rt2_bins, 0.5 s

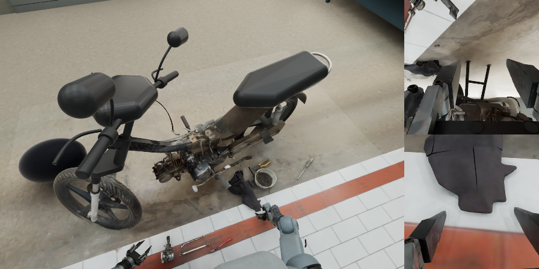R 317 -387 74, 49 10 -87, 19 -98 0, 77. L 294 337 240, 51 -55 -67, 73 68 0, 49. Camera 112 74 1493, 53 -14 -83, -26 -96 0

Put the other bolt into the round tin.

0 166 140 128 130 128 143 1 128 128 128 128 128 128 130
